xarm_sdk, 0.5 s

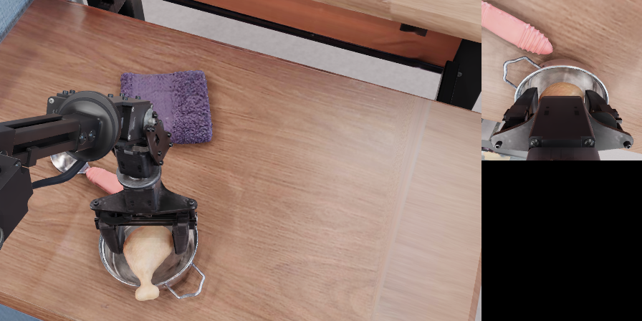R 255 -1 29, -21 -8 -97, 36 -93 0, 55. Camera 29 -187 620, 50 19 -85, 36 -93 0
arm.set_servo_cartesian([254.6, -1.1, 28.9, 179.8, 13.2, 20.9])
arm.set_gripper_position(836)

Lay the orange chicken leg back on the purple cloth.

arm.set_servo_cartesian([252.0, -2.9, 24.8, 180.0, 13.5, 20.7])
arm.set_gripper_position(850)
